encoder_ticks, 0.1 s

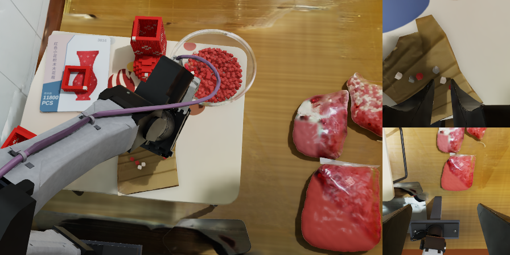R joints -10 85 111 -88 -5 -10, 273 -273 323, 47 0 -88, 1 -100 1, 87. L joints -29 91 47 -31 -2 -7, 239 102 25, 24 -9 -97, -37 -93 0, 21. Camera 50 -4 737, 30 7 -95, 8 -100 -4
1930,3018,3313,1045,1994,1935,87,1724,3085,2583,1694,2026,1970,21

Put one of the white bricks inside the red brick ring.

1930,3018,3313,1045,1994,1935,87,1721,3104,2584,1698,2025,1967,20
